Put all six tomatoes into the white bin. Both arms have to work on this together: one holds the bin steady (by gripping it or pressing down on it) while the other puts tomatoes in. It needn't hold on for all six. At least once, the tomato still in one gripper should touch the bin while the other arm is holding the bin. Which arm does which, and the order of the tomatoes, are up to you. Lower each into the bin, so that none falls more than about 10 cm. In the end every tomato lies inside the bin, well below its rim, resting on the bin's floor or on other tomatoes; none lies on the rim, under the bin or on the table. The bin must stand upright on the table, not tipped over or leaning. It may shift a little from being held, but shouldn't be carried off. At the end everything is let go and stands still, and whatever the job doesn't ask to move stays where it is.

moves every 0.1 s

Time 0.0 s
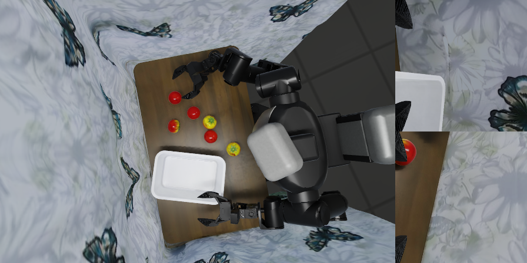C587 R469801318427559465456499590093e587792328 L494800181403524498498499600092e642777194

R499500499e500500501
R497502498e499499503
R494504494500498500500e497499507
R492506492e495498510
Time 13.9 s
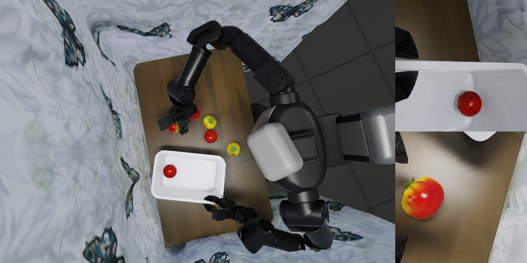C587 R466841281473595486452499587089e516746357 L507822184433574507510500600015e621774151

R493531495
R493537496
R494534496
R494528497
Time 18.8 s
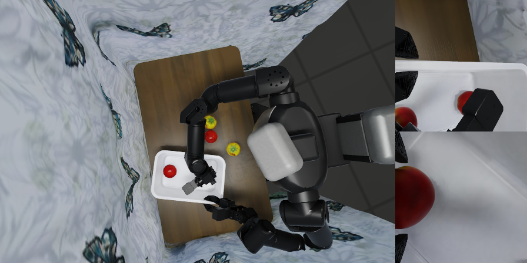C587 R508858218503600501440501580090e505759293 L507822184433574507510500600015e621774151

hold
hold
R500491500
R500482500
R497467497498498501500
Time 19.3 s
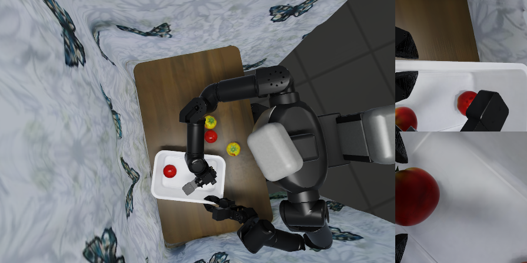C587 R508853219503600502439500579089e504757294 L507822184433574507510500600015e621774151

R496457496497496502500
R495445496496494503500
R496437497496493503500
R497435503495492504500
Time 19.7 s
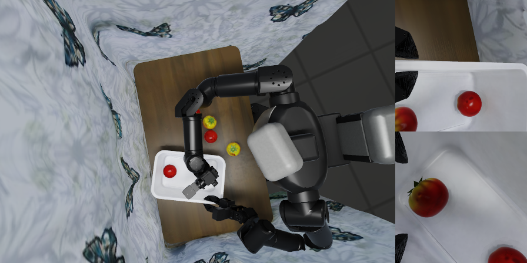C587 R507832219499600498433501574089e499749301 L507822184433574507510500600015e621774151

R498435509493491505500
R504446526493490506500
R508455539493489506500e492463551
R513475552494489505500e499468561
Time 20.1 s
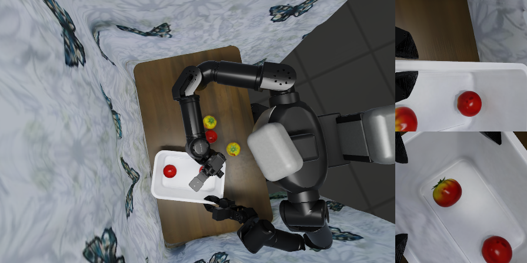C587 R510812231493599487423503563089e496739318 L507822184433574507510500600015e621774151

R512489559495489506500
R516510561495489505500
R516521557494490504500
R516533554496491503500
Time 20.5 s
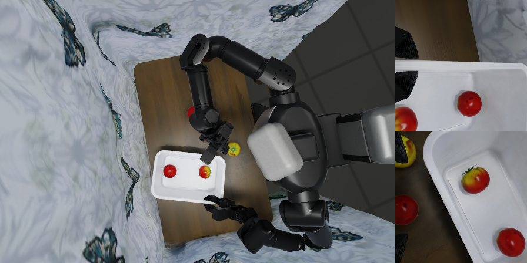C587 R513816254488597478414501550089e504737344 L507822184433574507510500600015e621774151

R514538550497492503500
R513542540497494502500
R511543532498496501500
R508537519
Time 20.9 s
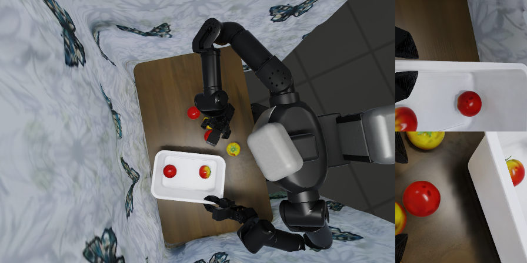C587 R516833268486595473410499543089e517742360 L507822184433574507510500600015e621774151

R505531509
R502518502
R503506500e503507500
R501500498
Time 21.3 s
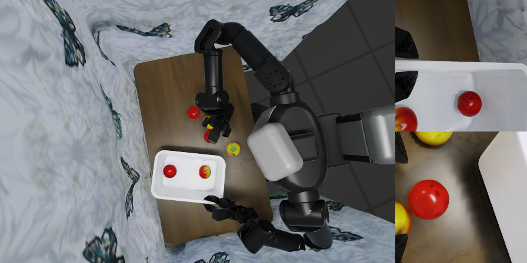C587 R517839270487595473410499543089e519745361 L507822184433574507510500600015e621774151

R499499498
hold
hold
R497510495
R494520492
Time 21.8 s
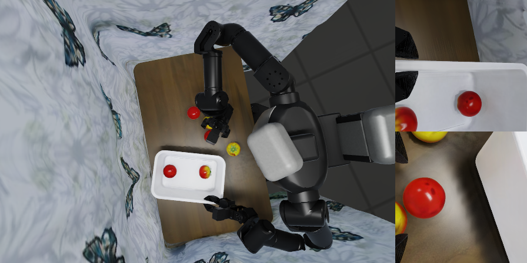C587 R515841268486595473410499543089e519747360 L507822184433574507510500600015e621774151

R496531490499500499500
R497537490
R499535492
R500530493
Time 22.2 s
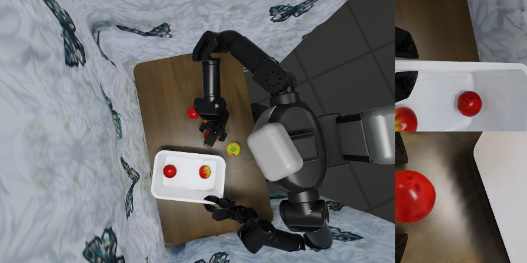C587 R513854264486595472410499543089e517753355 L507822184433574507510500600015e621774151

R500521495
R501516497
R501508499
R502503500
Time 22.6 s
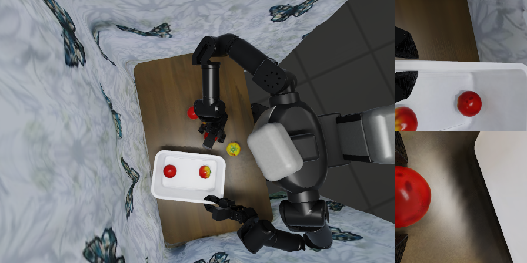C587 R513859263486595472410500543089e517756352 L507822184433574507510500600015e621774151

hold
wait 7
R500500500500500500494
R500501500500500500494
R500501500500500500487
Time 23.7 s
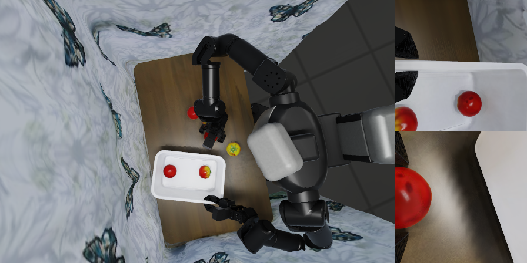C587 R513859263487595472410500543084e517756352 L507822184433574507510500600015e621774151

R500500500500500500487
R500497500500500500487
R500495500500500500487
R499484501500500500487
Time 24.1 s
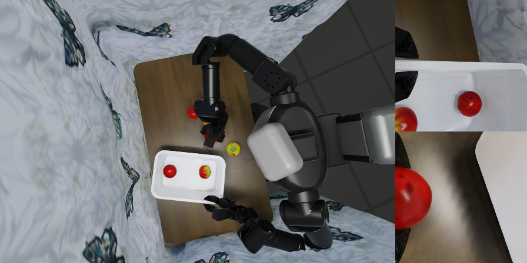C587 R514858263488595472409501542073e517755353 L507822184433574507510500600015e621774151

R496474501500500500487
R491461498499499502487
R488452496499498503494
R484443492500498504494
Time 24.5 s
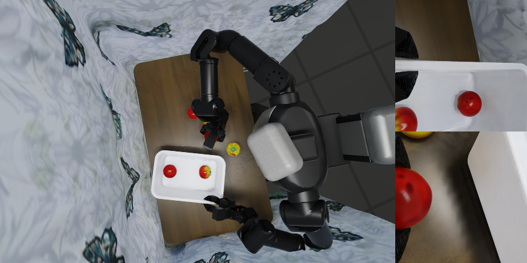C587 R513842263488595472409500541072e514749354 L507822184433574507510500600015e621774151

R481438489500498504494
R479437483499496505504e486481493
R477438480498496506500e484482488
R475442472498496505500
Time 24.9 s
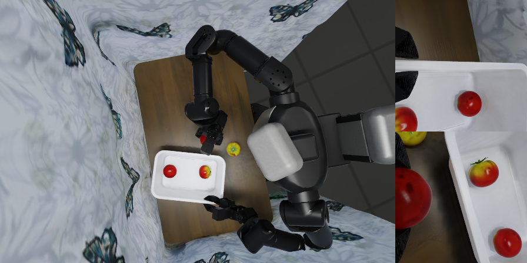C587 R507819257485595472407496536072e508741350 L507822184433574507510500600015e621774151

R472447467499495505500
R469460457499496506500
R468472450499496506500
R470493447500495505500
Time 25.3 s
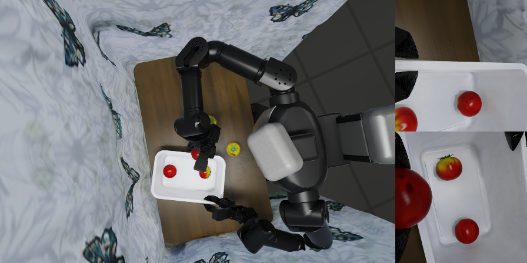C587 R495805239481593470405490530072e498734333 L507822184433574507510500600015e621774151

R471508446500495505500e487511446
R474525451500496504500e494522451
R478535455499496503500
R479544463500496503500
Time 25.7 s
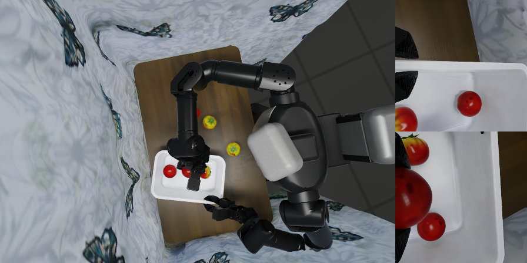C587 R484816219476592468404483523072e496741314 L507822184433574507510500600015e621774151

R481549468500496502500
R483553473501497502500
R483555476501497503500
R487552481501497502500
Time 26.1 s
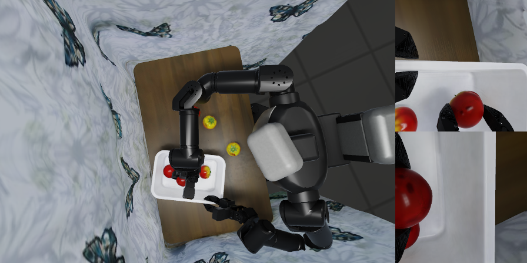C587 R476836207474590466404479518072e498748302 L507822184433574507510500600015e621774151

R488550487
R489542489501499501500
R492536493
R495528495e510516488
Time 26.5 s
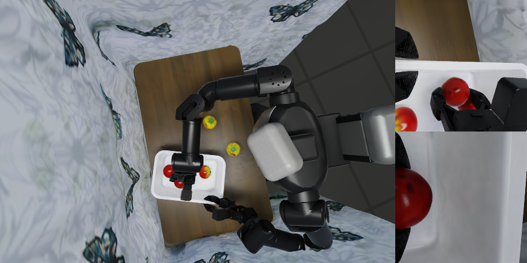C587 R472852202474590466404478516072e502753294 L507822184433574507510500600015e621774151

R496522497e510515491
R499514497
R498509497
R498504498500500500518
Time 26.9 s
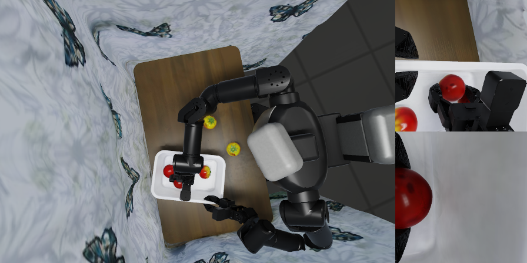C587 R471857201474590466404478516074e504757292 L507822184433574507510500600015e621774151

R500503501500500500518
R501502502500500500514
R500500502500500501506
R498500502
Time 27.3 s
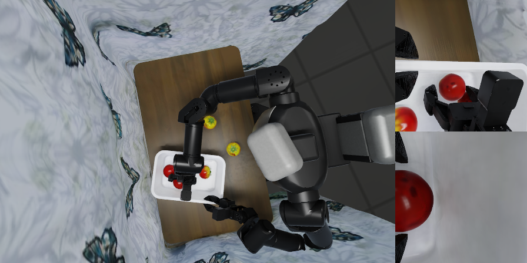C587 R472857201474590466404478516090e504757292 L507822184433574507510500600015e621774151

R499501502
hold
hold
hold
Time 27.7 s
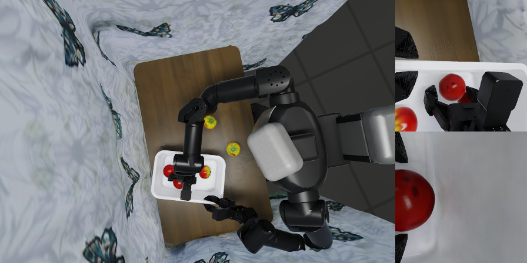C587 R471858201473590466404478516090e504757293 L507822184433574507510500600015e621774151

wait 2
R502491502
R504483505
R507469507499502499500
R510461511499504499500
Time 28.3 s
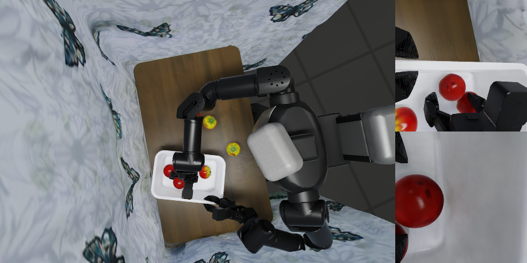C587 R474850205473591468404478518090e502756297 L507822184433574507510500600015e621774151

R514451515498507498500
R518446520498509497500
R521446524497511496500
R522448526497512496500
